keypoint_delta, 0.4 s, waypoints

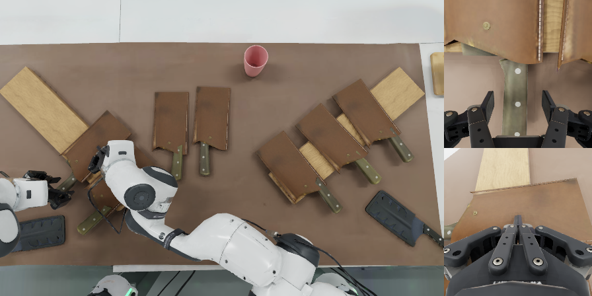R -407 800 91, -64 65 40, 66 22 72, 1. L -522 805 -32, 6 100 6, 73 0 -68, 63. Camera 860, 0 99 12, 100 0 0

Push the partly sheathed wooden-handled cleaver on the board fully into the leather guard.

R499509501503499505497497499 L498509504507500499500500505
